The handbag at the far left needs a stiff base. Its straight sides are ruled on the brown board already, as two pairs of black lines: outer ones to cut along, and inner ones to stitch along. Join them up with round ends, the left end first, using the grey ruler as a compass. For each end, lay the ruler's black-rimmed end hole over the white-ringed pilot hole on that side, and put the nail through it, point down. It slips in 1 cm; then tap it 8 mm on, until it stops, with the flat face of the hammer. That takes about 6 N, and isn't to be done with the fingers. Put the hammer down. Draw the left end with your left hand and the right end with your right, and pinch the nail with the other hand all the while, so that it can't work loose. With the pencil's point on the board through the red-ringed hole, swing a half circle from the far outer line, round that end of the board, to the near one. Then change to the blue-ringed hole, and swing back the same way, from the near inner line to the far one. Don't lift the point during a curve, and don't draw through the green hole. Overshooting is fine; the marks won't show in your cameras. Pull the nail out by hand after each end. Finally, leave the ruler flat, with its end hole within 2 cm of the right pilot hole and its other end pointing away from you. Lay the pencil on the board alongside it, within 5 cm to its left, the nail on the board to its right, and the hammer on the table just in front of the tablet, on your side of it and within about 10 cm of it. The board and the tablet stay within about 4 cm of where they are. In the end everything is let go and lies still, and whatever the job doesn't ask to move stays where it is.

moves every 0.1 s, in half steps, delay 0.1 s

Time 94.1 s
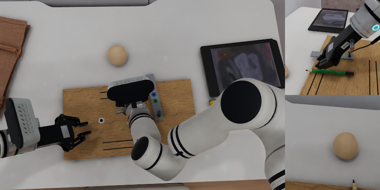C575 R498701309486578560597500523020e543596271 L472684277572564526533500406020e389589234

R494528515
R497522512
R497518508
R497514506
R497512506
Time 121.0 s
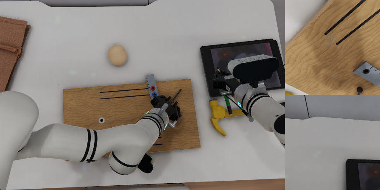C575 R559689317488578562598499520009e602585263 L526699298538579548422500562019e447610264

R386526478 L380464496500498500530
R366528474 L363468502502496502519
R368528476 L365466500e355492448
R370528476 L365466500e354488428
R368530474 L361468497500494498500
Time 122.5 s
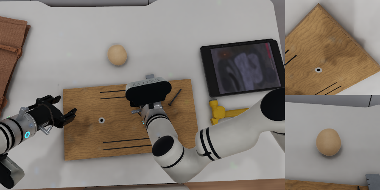C575 R508700308487578561598500521009e561606270 L458682292538579547421502561049e389583236

L497494510
L497496510
L498498504
hold
hold
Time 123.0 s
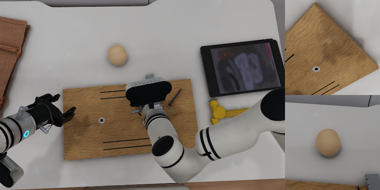C575 R508700308487578561598500521009e561607270 L458681293538579549421500561049e388583235

hold
hold
R500510500
R500522500498502500491
R500526498
R500526496
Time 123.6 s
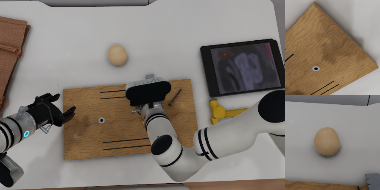C575 R508703308488578561598500520009e561608269 L458681293538579549421500562049e388583235

R500518496
R498510496
R498504498498498502514
R500502498498498502510
R502500500500500500507
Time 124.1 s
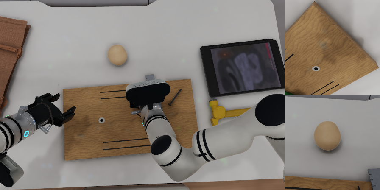C575 R508706308487579560598501520019e561609268 L458681293538579549421500562049e388583235

hold
R501490490
R504480484
R520464480
R535452478
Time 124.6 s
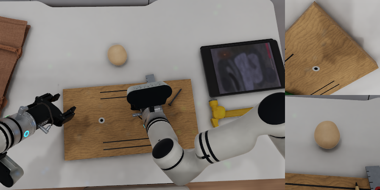C575 R510701304487579560598501520019e567606270 L458681293538579549421500562049e388583235

R572448488502500498531
R603448496500500498531
R625446503500502498519
R626442505
R616450504
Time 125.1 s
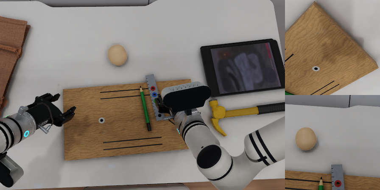C575 R535688301486579559598501522049e585594270 L458681293538579549421500562049e388583235

R606454505
R576466503
R552478504
R522490501
R510498501
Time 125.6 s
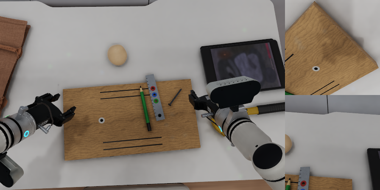C575 R549682302487579560598500520049e598584267 L458681293538579549421500562049e388583235

R500500498
hold
hold
hold
hold
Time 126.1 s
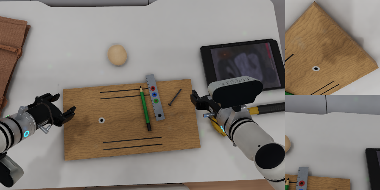C575 R549682302487579560598500521049e599584266 L458681293538579549421500562049e388583235

hold
hold
hold
hold
hold
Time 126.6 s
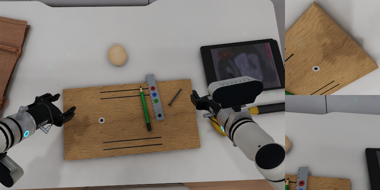C575 R549682302487579560598500521049e599584266 L458681293538579549421500562049e388583235

hold
hold
hold
hold
hold
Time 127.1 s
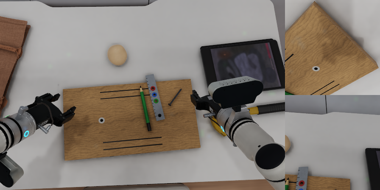C575 R549682302487579560598500521049e599584266 L458681293538579549421500562049e388583235

done
